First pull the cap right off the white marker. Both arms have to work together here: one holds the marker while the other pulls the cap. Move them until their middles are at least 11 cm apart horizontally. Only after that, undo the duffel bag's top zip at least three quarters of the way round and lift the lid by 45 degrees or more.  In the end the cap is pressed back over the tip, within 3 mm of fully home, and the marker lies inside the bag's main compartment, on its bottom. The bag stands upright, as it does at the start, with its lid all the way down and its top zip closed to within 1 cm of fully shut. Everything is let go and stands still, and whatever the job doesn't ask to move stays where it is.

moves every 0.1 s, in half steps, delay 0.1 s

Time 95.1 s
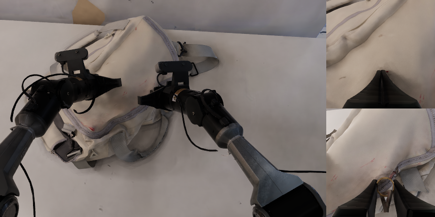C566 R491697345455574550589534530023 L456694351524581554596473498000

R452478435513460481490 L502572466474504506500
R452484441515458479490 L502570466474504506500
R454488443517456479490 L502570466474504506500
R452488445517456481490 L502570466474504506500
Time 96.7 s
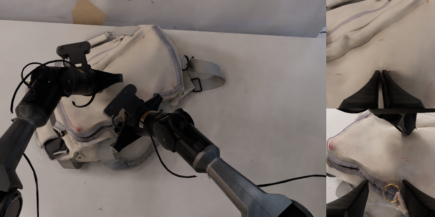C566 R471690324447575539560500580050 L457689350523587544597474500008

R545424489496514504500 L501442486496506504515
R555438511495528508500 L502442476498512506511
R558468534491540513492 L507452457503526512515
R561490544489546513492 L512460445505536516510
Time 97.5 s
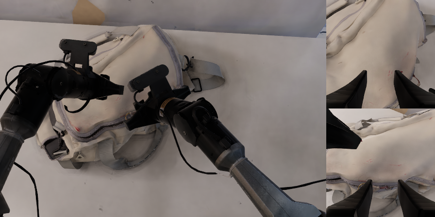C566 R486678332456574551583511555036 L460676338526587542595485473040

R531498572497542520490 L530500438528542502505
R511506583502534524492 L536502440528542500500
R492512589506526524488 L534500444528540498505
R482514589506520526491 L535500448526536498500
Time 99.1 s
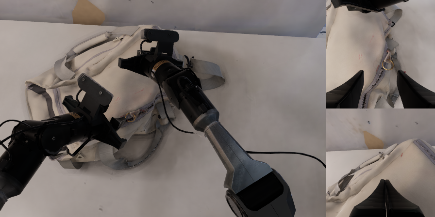C566 R481683368457555571589540523000 L469677321542576550577499436048

R501500522502506506500
R501502522500504506500
R503502516
R505504510
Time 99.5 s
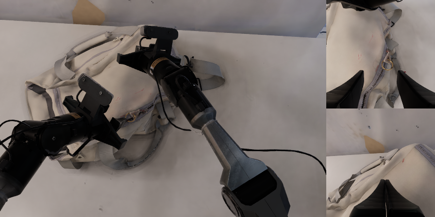C566 R480682372457552574588542522000 L469677321542576550577499436048

R506504504
R506504502
R506504502
R506504502
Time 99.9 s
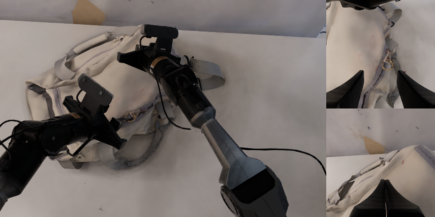C566 R480683372457552574588542522000 L469677321542576550577499436048

R506504502
R506504502
R506504502
R506504502
R504504500
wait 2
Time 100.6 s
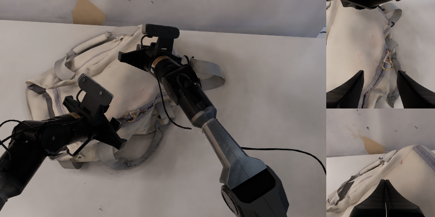C566 R481683372457553573588542521000 L469677321542576550577499436048

R503522484492500495500 L516526499500498500500
R506544470485498491500 L532550498500496500500
R504540468485498491500 L532550498
R501542460483498491500 L527556514498494500500
R499546452481496489500 L526560526
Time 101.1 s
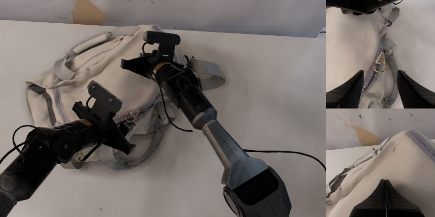C566 R483690369460560569590540518000 L474682320542575551577499437048

R501564456483498491500 L522556531
R501588460488498493500 L518548525
R500582470490498495500 L511532517
R500598470488498493500 L507518512
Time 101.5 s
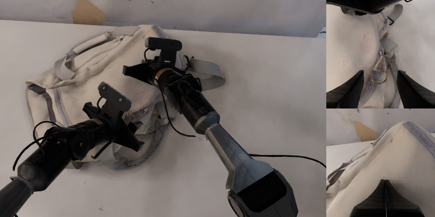C566 R484691365460560569590540518000 L477689324541576551578499438048

R500612468483498491500 L505512508
R502614468481498489500 L502508506
R502610468479498487500 L502506506500500502460
R502608468475498486500 L502506504498500502460
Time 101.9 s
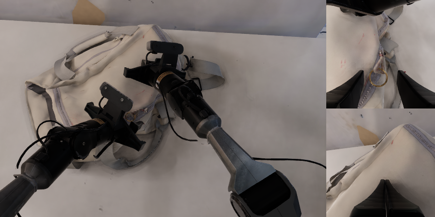C566 R484691366458555572589542520000 L477690324541576551579499438042

R502606468475498486500 L502506504498500500465
R502606468475498486500 L500506506498500500477
R502604468475498486500 L500506506500500502477
R502604468475498486500 L500508506498500502477
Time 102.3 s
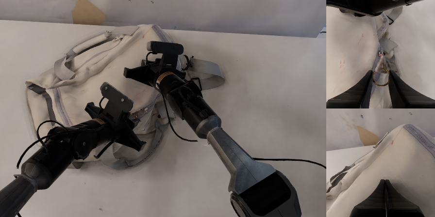C566 R484691366458555572589542520000 L477690324541576551578499438024

R502604468475498486500 L490506499498498502490
R502604468475498486500 L484504493
R502604468475498486500 L479504489500496502490
R502602470475498486500 L477500487
R502602470475498486500 L477496491
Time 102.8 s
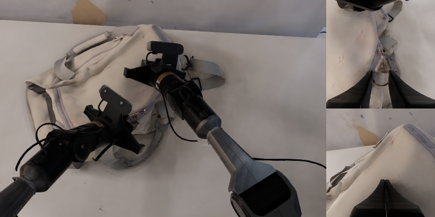C566 R484691366458555572589542520000 L476691322541576550578499438024

R502602470475498486500 L478494493
R502602468475498486500 L480494495500496500490
R502602470475498486500 L480496493
R502602470475498486500 L484498495
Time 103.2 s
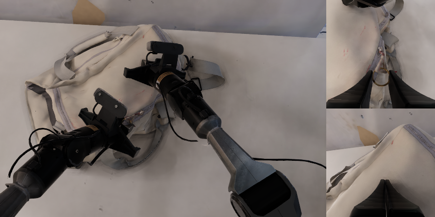C566 R484691366458555572589542520000 L473690321540576551579499439024

R502600470475498486500 L488500497
R502600470475498486500 L492500499
R502602470475498486500 L494500500
R500602468475498486500 L494500500
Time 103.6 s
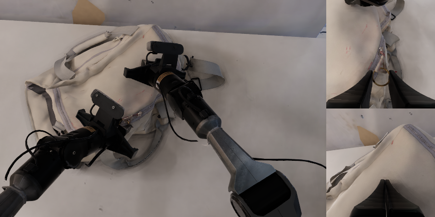C566 R484691366458555572589542520000 L472690320540576552579499439024

R500602468475498486500 L494500500
R502602470475498486500 L494500500
R502602470475498486500 L494500500
R502600470475498486500 L496500500
R502602470475498486500
R502602470475498486500
R502602470475498486500
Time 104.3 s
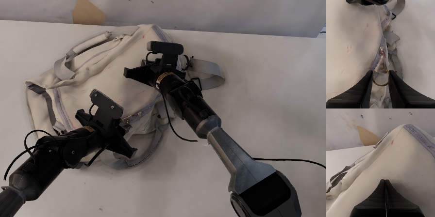C566 R484691366458555572589542520000 L472690320540576551580499440024

R500600470475498486500 L473496492502494500490
R500600470475498486500 L447492483502488500490
R502600470475498486500 L428494477502482500490
R500600470475498486500 L422496477502478500490
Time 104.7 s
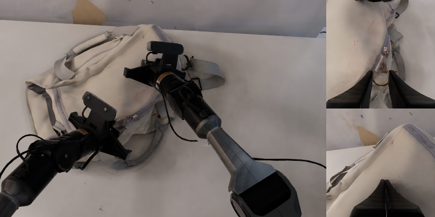C566 R484691366458555572589542520000 L467689318538576553582499443024

R500598470475498486500 L422496477502476500490
R500598470475498486500 L420496479502474500490
R500598470475498486500 L426496479500472500490
R500598470475498486500 L434500474498472500490
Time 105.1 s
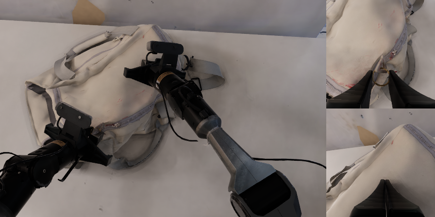C566 R484691366458555572589542520000 L453688313530575559590499456024

R500598470475498486500 L442502472496474502490
R500596470475498486500 L444506470494474502490
R500596470475498486500 L437504482490472505490
R500596470475498486500 L430502495486470505490
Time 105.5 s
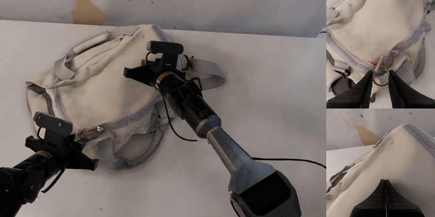C566 R484691366458555572589542520000 L445688309522577561595499468024

R500596470475498486500 L431498518486472505490
R500594470475498486500 L438490540488476503490
R500594470475498486500 L450492559488480503490
R500594470477498485500 L456500569486482503490
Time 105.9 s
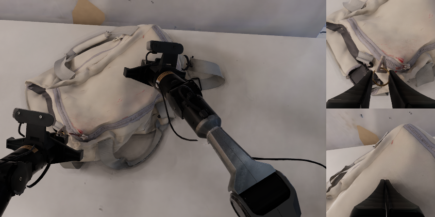C566 R484691366458556572589541520000 L433687313510581557599499484024

R500594470477498485500 L465508576486486503490
R500594470477498485500 L469512578486488503490
R500592470477498485500 L473516580486490503490
R500592472477498487500 L475518580488490503490
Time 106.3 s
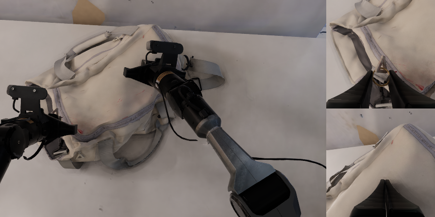C566 R484691366458556572589541520000 L429688325506586551600499491024

R500592472477498487500 L473520580492490503490
R500592472477498485500 L471518580496490500490
R500590472477498485500 L469516582498490500490
R500590472477498487500 L469514582500490500490
